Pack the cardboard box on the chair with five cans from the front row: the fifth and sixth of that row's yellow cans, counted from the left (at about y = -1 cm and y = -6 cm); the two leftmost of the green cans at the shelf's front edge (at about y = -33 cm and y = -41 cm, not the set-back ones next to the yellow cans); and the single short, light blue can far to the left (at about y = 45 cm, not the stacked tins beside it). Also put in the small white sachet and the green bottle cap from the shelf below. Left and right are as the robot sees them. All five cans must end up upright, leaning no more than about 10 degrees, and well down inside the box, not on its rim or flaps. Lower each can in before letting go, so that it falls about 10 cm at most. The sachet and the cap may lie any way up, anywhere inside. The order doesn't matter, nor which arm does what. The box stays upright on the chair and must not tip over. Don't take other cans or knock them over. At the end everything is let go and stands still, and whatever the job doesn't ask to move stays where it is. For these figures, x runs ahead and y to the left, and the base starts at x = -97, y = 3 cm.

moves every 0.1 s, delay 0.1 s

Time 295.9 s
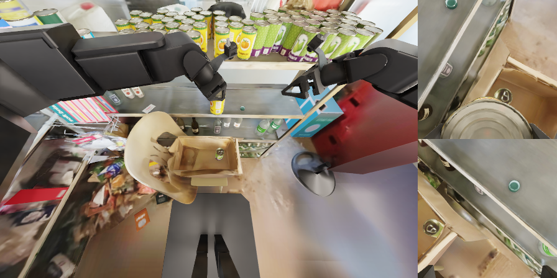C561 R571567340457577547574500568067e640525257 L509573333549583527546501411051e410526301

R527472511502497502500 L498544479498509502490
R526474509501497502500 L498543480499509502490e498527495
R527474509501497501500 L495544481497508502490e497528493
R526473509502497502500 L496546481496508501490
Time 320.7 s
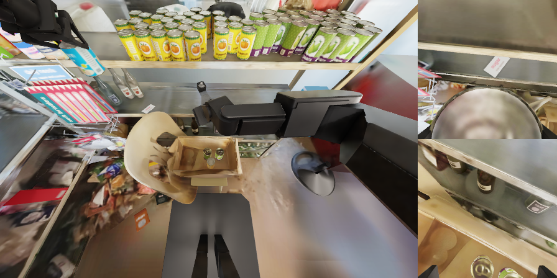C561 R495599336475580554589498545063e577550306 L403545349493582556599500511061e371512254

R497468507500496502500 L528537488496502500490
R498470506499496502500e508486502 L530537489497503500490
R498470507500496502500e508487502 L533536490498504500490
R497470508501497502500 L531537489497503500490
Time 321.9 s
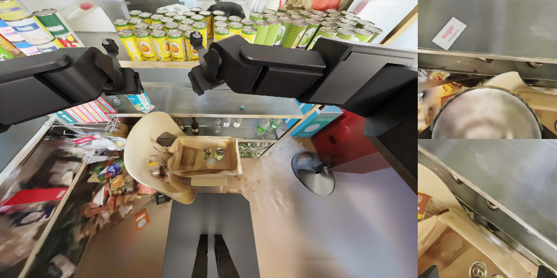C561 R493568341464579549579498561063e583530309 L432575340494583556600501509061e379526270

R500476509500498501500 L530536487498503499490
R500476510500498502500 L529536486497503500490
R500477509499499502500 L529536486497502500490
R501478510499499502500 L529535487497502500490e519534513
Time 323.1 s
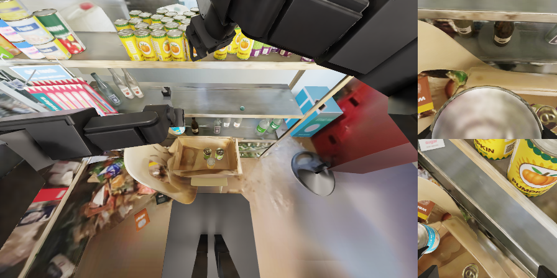C561 R492547350459579545572498570063e586516309 L463606331498583556600499505061e400555285

R498488515499500502500 L521542488e522540492
R498490514 L517548485495498500490
R498490515 L514545489497498501490
R497491514499500502500 L510543493498498500490
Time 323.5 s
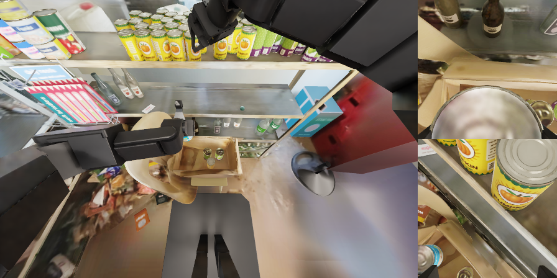C561 R494544355459579545571497570063e586514309 L471618328497583556600500504061e408567283

R495492513 L508544493497497500490
R494494512 L502547492497495501490
R493494512 L501547493497496501490e514535474
R494494511 L500547493497496501490e513534472
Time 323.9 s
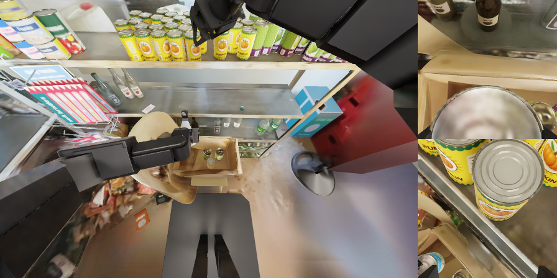C561 R494542360459579545571497570063e585513309 L475631328497582557600500506061e414578278

R494494510 L496550491496494500490
R494495510 L497550491496495500490
R493496509 L497548492496495501490
R493496509 L497549491496495501490
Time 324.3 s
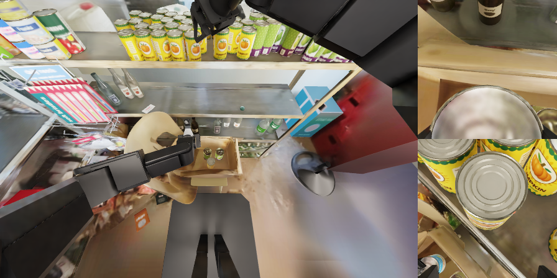C561 R495542364459580545571497570063e584512309 L475646329494582557599500510061e418587270

R493496508499499503500 L497549490496496500490
R494496507499499503500 L496549489495495500490
R494497506 L495548488496495501490
R493497503 L497534489496497501490
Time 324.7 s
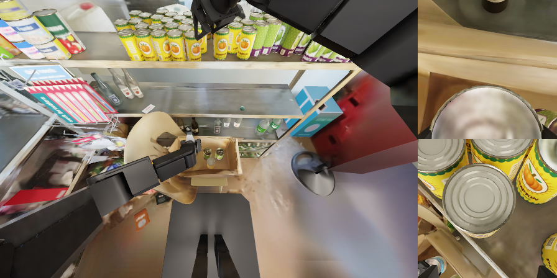C561 R495541368459579545571497570063e583512310 L475660329492582557599499514061e424593265

R493496503 L497532487495497501490
R493496502 L498530491497497500490e513512488
R493496503 L500531489497497500490e514513487
R492496502 L499529485497498501490
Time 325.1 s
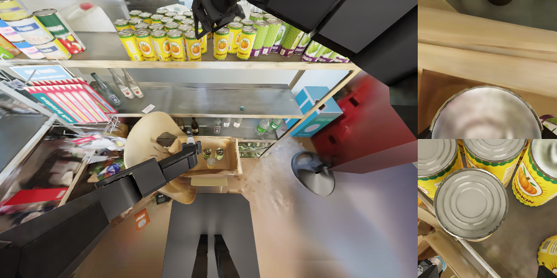C561 R495541369459579545571497570063e583512310 L475668330491582556599499516061e428596263

R492496502 L497526486496499501490
R492496502 L497521489497499500490
R493496501 L499517489497499500490
R493497500 L501516488497499500490
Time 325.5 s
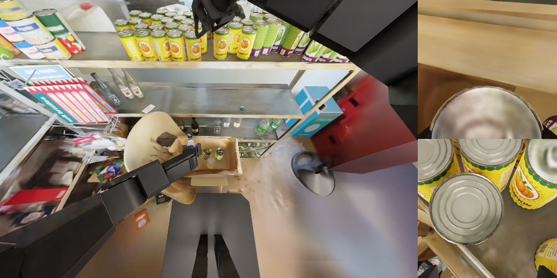C561 R495541370459579545571497570063e582512310 L474674329490582556599501517061e431598262

R492496500 L502517488497499499490
R492496500 L502519487497499499490
R492496500 L500519487497499500490
R492496499 L500518486496499500490
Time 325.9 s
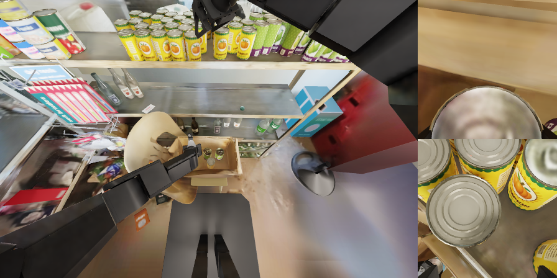C561 R495541371458579544571498570063e582512310 L474676330490582556599500517061e432598262

R495498500 L501514487496499500490
R496498500 L501511488497499500490
R496499500 L502510488
R497499500 L502510489
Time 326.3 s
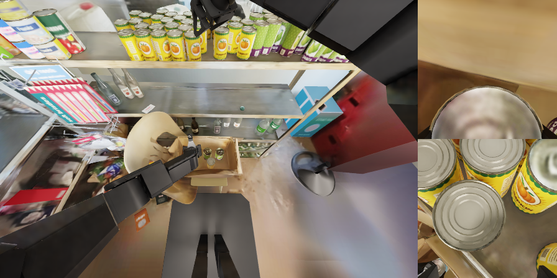C561 R494540371457579544571499571063e581512310 L474678329490583555599501517061e433598261

L502510489
L501508490
L500505494
L500503498
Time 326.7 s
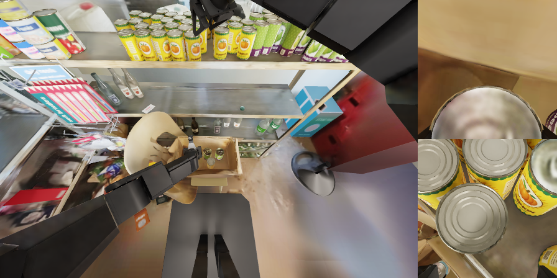C561 R493540371457579544571499571063e581512310 L474680327490584554599501517061e433599261

hold
hold
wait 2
R493503504 L501501500500500499518
R486504508 L500501500500500500518
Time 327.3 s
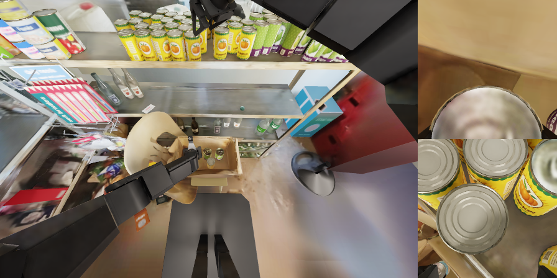C561 R493540371457579544571500571063e580512311 L474680327490584553598501517061e433599260

R481506510499500499500 L500501500500500500516
R483507511 L500501499
R489510512499501497500 L500486499
R494514510498502497500 L499472499
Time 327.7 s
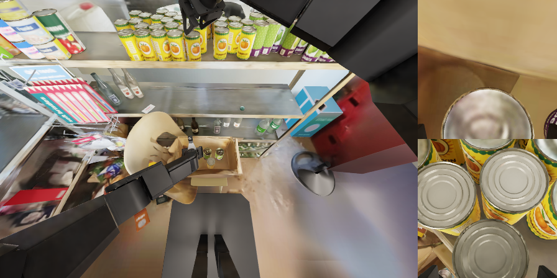C561 R485541374456579542570501572063e573512312 L474679326489584553598501519077e433599260

R498517508498502496500 L502460503502502499500
R501517504498501496500 L500459504502502500500
R502518503499500496500 L501457506503503500500
R502515502 L504454510504505499500
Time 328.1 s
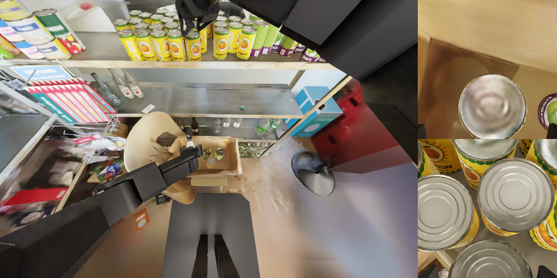C561 R483543376458581541570501571063e568511313 L474668324489586550598502520077e427597261

R502512501 L502454509504506499500
R501510500 L500456507503506500500
R502510500 L500457506503507500500
R502510500 L501455507503508500500e481483513
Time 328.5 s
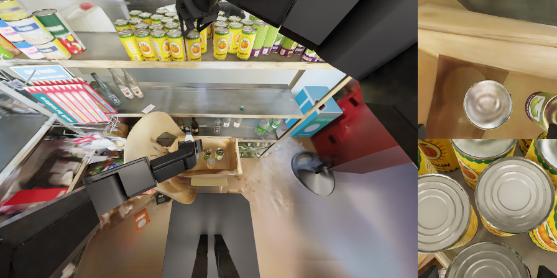C561 R483544377458581541570500571063e568511313 L475652324492586551599501514077e421591266

R502510500 L500457506503508500500e481482512
R502508500 L500464503502507499500
R501506500 L500469503501506500500
R501505500 L498478504502504500500
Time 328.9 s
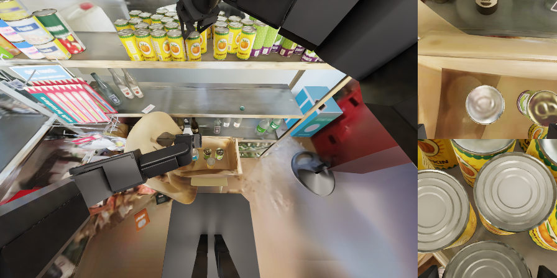C561 R483545377459581541570499571063e568512313 L476638325497585552600500505077e415585270

R501503500500501500460 L499488504503503500500
R500502500500501500460 L497496501
R500502499500500500460 L496498502
R500502500500500500460 L496499502
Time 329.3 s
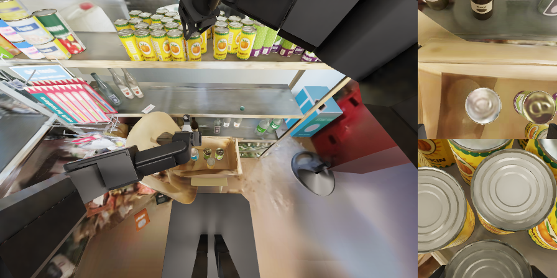C561 R484546377460582541571499571051e568512313 L476635326499585553600499503077e414583272

R500502500499500500460 L496499502
R502495500 L495499501
R503489500 L497499501
R503485501 L499499502
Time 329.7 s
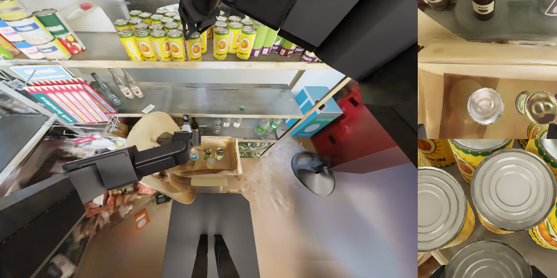C561 R484546377460582541571499571051e568512313 L475635326499584554600500502077e413583272

R503486502 L500498502
R503484502 L500499502
R502482502 Le501504496
R502479502 Le501505495
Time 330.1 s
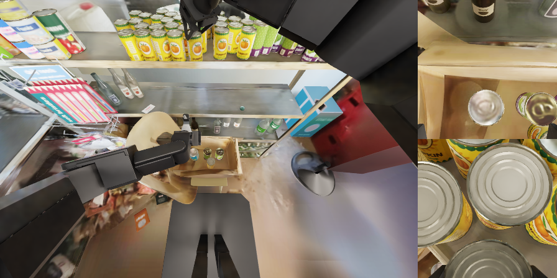C561 R485545377461583540571499571051e568511313 L475634326499584555600500502077e413582272

R502478502 L500504498
R502478502 L501506495
R502479502502500503490 L500505496
R501481502502500503490 L500504497
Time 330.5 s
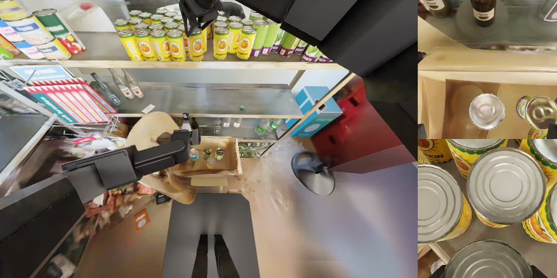C561 R485543376462583540570499571051e568510313 L475633327499583555600500502077e413582272

R500483501
R500483501
R500483501
R499483501
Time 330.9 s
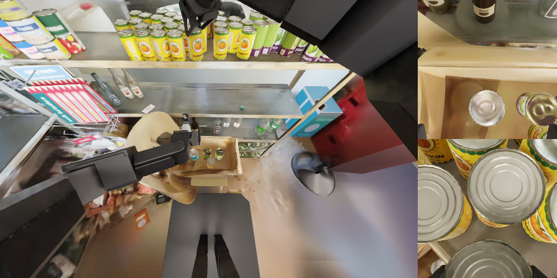C561 R485542376462583540570499571051e568509313 L475634326499584554600500502077e413583271

R500487501
R501495500
hold
hold
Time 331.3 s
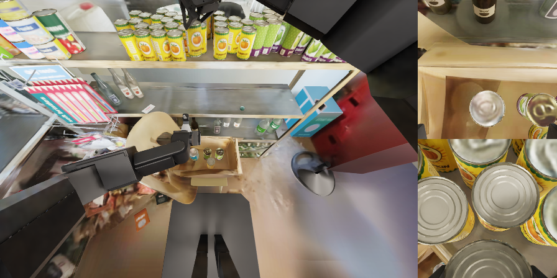C561 R485539376460582541570499571051e568508313 L475634326499584555600500502077e413583271

hold
hold
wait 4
R504501488 L499500514
R508501475 L498498527499500500500
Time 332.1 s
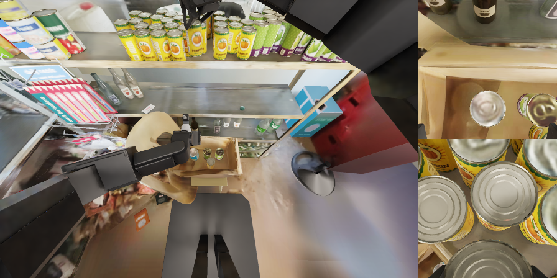C561 R485538376460582541571499571051e570508312 L475634327499584555600500501077e413583272

R509502464 L496496537
R507504460 L498489546501499500500
R506507459499497500490 L498490546500499500495
R506509459499497500490 L497492544500499500495
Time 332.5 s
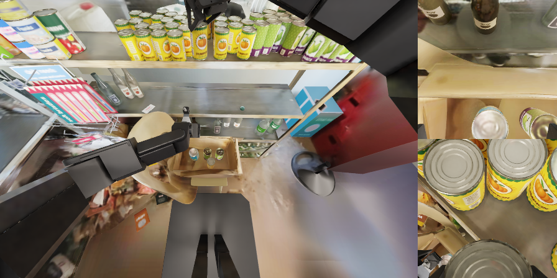C561 R490537365460582542572499570051e578508311 L474634338499585552600501501076e414580276

R504517462499495499490e518506495 L496492543500499500495
R502524464500493499490e516509496 L495492543
R501534472500492498490 L492490543
R499543476499491498490 L490490542500499500500
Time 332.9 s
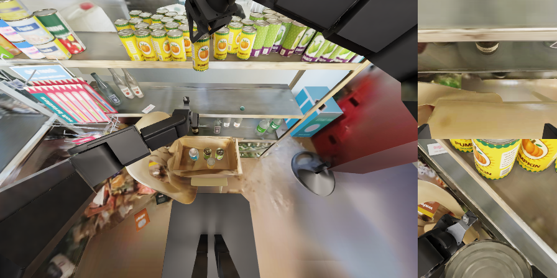C561 R491539351456581540567500574051e585511309 L472633353499586551600501500071e417576283

R499547480498492498490 L486489540
R499544481499492497490 L482487539e505489512
R499542482499493498490 L480487535e502490510
R498542482499493498490 L479487532
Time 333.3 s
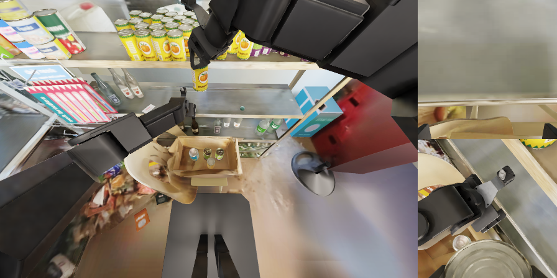C561 R490553344452581534559500581051e588518308 L467631366500587550600501500071e419571287

R499545481499492498490 L477485530500498500500
R499545481499492498490 L474483529
R500544481499492498490 L473484527
R500543480499492498490 L472486524
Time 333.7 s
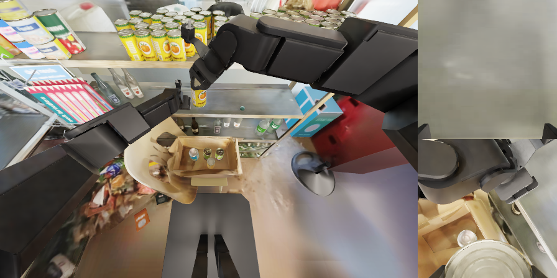C561 R489566337449581529549500587051e590526307 L460627375500587549600500499071e418567290

R500543480499492498490 L467487522501498500500
R499544480499492497490 L467487522
R499544480499493497490 L466488519501499500500
R499543480499492498490 L468490516501500500500
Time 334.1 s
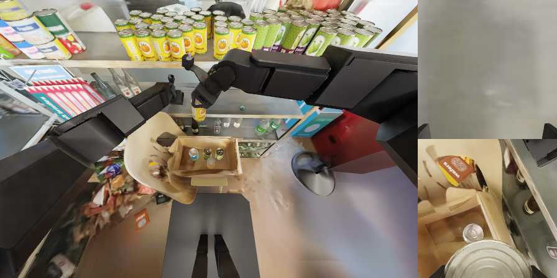C561 R488579331446581523539500592051e590532306 L450625382501587549600500498071e416563292

R499544479499492498490 L467492512502500500500
R501545481499493498490 L467493510
R501545481498493498490 L469494507502500500500
R502545483499493497490 L471493506502502500500
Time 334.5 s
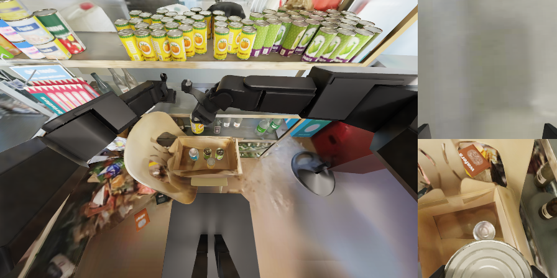C561 R486592323443581517528500596051e590539305 L440626384502587549600500496071e412560291

R501545484499493497490 L472494504
R500545482499493497490 L471494503502501500500e488498493
R500546483499494497490 L474495502e488499493
R500547483499494498490 L475498500501501499500
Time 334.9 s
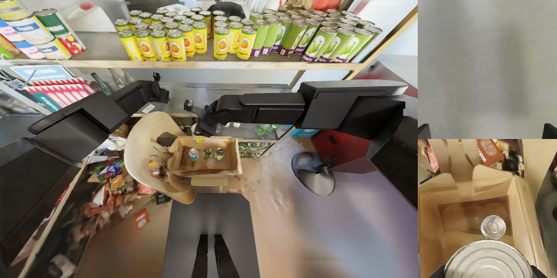C561 R487605318443581512519499598051e589545304 L431624385504586551600501491071e408559289

R498546484499494498490 L476505495500502499500
R497547484498494497490 L475506495
R496547487499495498490 L477506495500501500500
R497547489500496498490 L480506495
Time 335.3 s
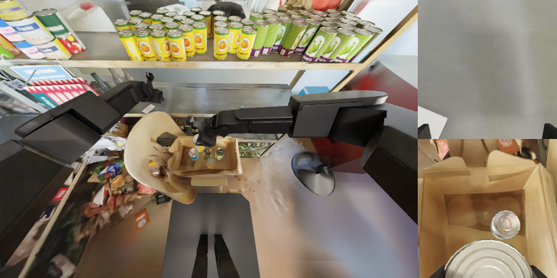C561 R487619313442581507511499599051e586551303 L423625384506585552599500488071e405558287

R499548490499498497490 L480504496500501500500
R499548491499498497490 L480504496
R499548493500498498490 L480504496500500500500
R500549494 L482504496500501500500
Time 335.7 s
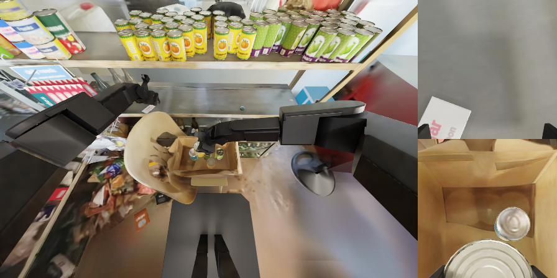C561 R486634312442581506509499600051e582557302 L417626382508585552599500485071e402557286

R501549494499499497490 L483504497
R500549493499499497490 L483504497500500500500
R499548494 L484502498
R500548493499499497490 L484500498500501500500
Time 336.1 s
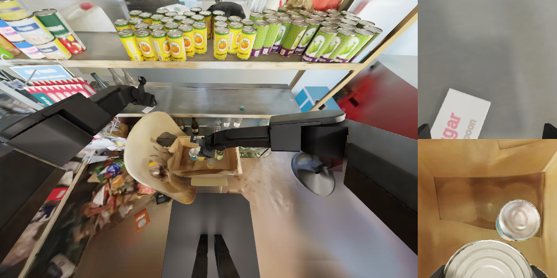C561 R486649312442581506509499600051e576564300 L412628381510585552598500482071e401556285

R501548493500499497490 L486500499
R501547494500499497490 L486499500
R501534493500498497490 L491497501
R500529494500498497490 L492496502
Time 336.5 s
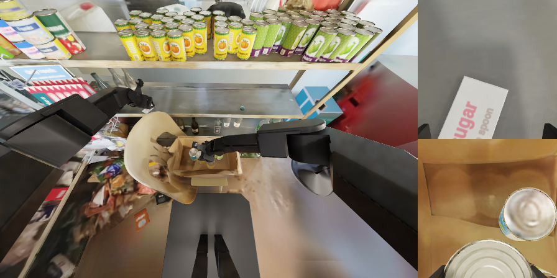C561 R487663312442581506510500600051e570570297 L408630379510586551598499481071e401556285

R499527493 L493496502501501500500
R498529494 L492496502
R499528490500498497490 L491495503
R500524491500498498490 L492493504
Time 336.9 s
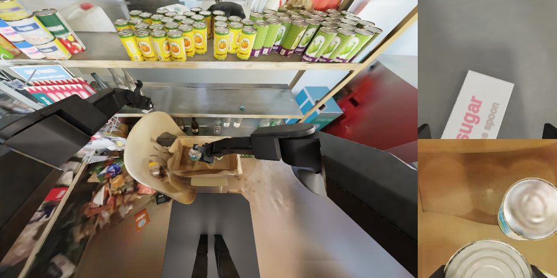C561 R487670312442581506510500600051e565574296 L407631378511586550598499480071e400556285

R499519492 L493493505
R499515493500498498490 L494492505
R498514491500498498490 L494492505
R497514490500497498490 L496491506
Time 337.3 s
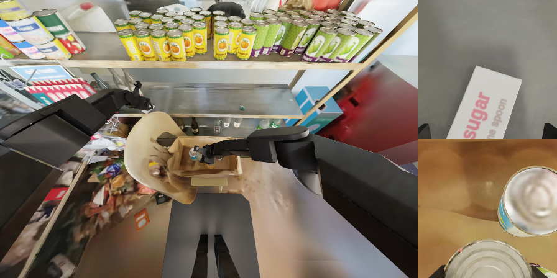C561 R487674313442582506510500599051e562576294 L406632378511586550598499480071e400556285

R497515489500497498490 L495492505
R497516489500497498490 L495492506502500501500
R497514490 L495492505
R497511490 L495492505
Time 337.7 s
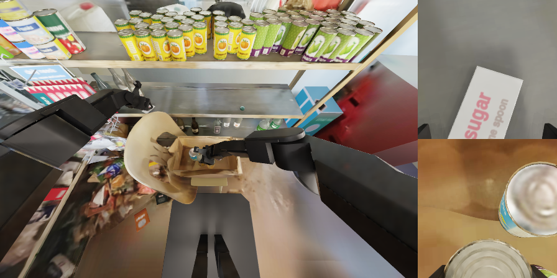C561 R487677313443582506510499600051e560577294 L406632378511586550598499480071e400556285

R497508491 L496492505
R497508490 L497491506
R497508490 L497491506
R497507490 L497493504
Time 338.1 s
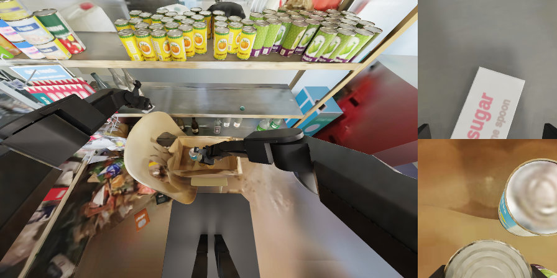C561 R487678313443582506510499600050e559577293 L405631379511586551598500480071e400555285

R496505491 L498498501
R499503496
R500502499 L502501501
R500502500 L502501501
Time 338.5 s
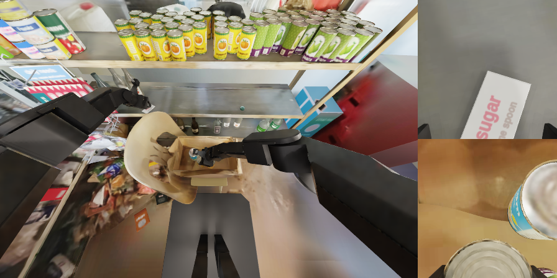C561 R487679310444582505508499600050e558578293 L404630379510585551598500480071e400554285

L502500501
hold
L502500501
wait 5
R501501500500500500517 L503502503499503500495
R501501500500500500517 L506504505498506500495
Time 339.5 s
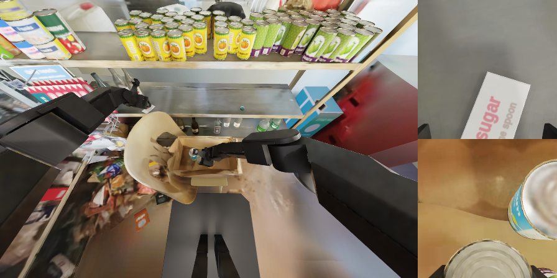C561 R486679310444583505507499600051e558578293 L404629379511585551598500479070e401554286

R501501500500500500515 L503509507497504501500
L503514504497503501500
R501486500 L498517500
R501471500 L493516497498498502500
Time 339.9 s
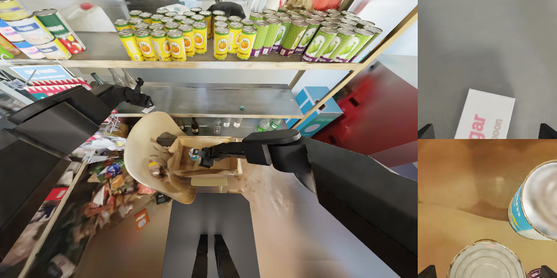C561 R486679310444583505507499600066e558577293 L408631382516586549596499471066e407552292

R498468500499500503500 L493512497498498502500
R502466509500502503500 L497509498
R501463509 L500507500
R499455505500501503500 L500508499e509502505
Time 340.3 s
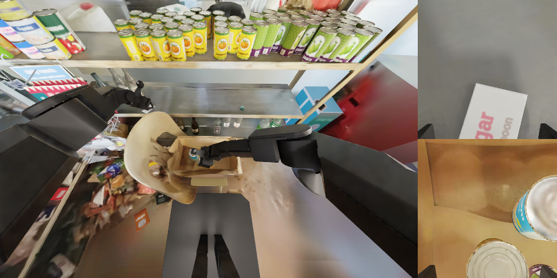C561 R486670308445583504506500600066e564574296 L406634382514586548596500473066e411552295

R497464505500501503500 L499507498e505502502
R498464505 L502504501501496496500
R500462505 L501504500
R501457507 L501504499
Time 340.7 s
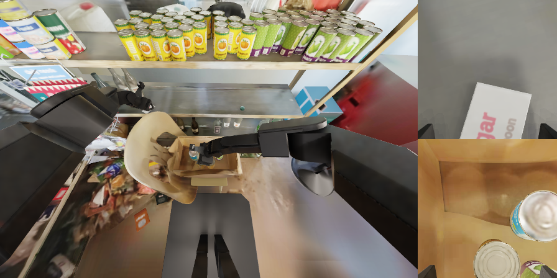C561 R485658307445583503506500600066e571568298 L405636381513587548596501473066e414552296

R500460509501501503500 L502504499
R500466505 L503504500e511498507
R500471504 L502504500e512498508
R501478506 L496509495496504507500
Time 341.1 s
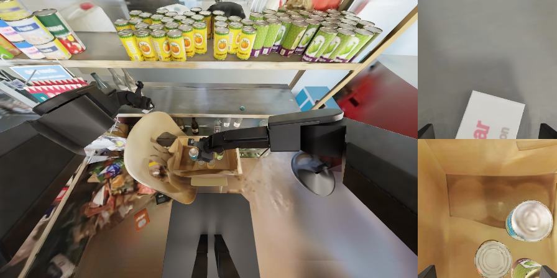C561 R485645308444583503505500600066e576563301 L406636382515586549597498474066e415551297

R502481507 L500504499
R502484508 L500503501
R502485507 L501504500
R502485508 L502504500
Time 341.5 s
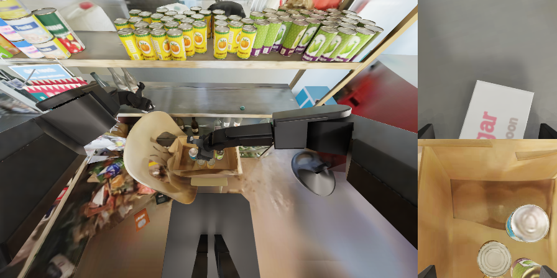C561 R485638309444583503506500600066e578559302 L406635383513587547596501472066e417549301

R503485508 L503503501
R503489508 L503502501
R502489508 L502502501
R502489507 L502502500
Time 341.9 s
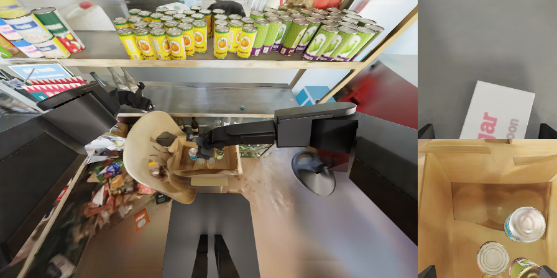C561 R485635309443582503506500600066e579557302 L406635383513587547596501472066e417549301

R502487508 L502502500
R503489509 L502502500
R503492508 L502502499
R503494507 L501502499
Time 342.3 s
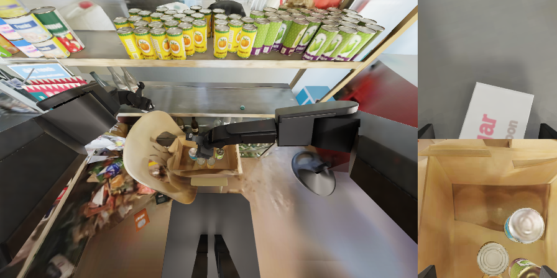C561 R484633309443582503506500600066e580556302 L406635383513587547596501472066e417549301

R503494507 L500502499
R503494507 L500502499
R502496506 L500502499
R501498503 L500502499
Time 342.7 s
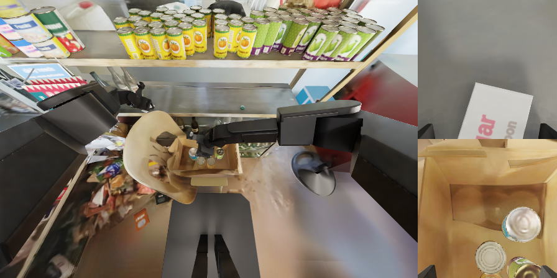C561 R485632310443582504507500600066e581555302 L406634383513587547596500472066e417549301

hold
L498502498
L496503497
L497504496e503500501
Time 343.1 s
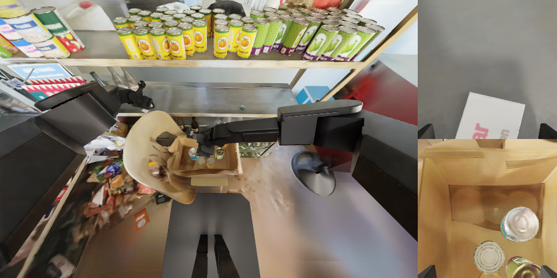C561 R485631310443582505508500600066e581555302 L407633384514587548596500472066e417549300

L500505497e507500503
L494509492496506509500
hold
L498500501
